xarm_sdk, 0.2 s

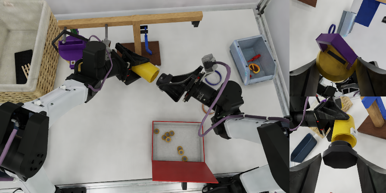R 343 -96 152, 65 76 0, 61 -52 -59, 61. L 416 -13 133, 46 -77 -44, 36 -29 89, 58. Camera 68 -4 811, 33 -1 -94, -7 -100 -1
right.set_servo_cartesian([342.6, -96.5, 152.2, -89.7, -53.7, -40.7])
right.set_gripper_position(644)
left.set_servo_cartesian([416.4, -12.6, 133.2, 116.4, 8.2, 34.8])
left.set_gripper_position(612)

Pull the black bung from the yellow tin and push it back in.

right.set_servo_cartesian([350.1, -88.9, 144.3, -93.1, -52.0, -38.6])
right.set_gripper_position(217)
left.set_gripper_position(173)
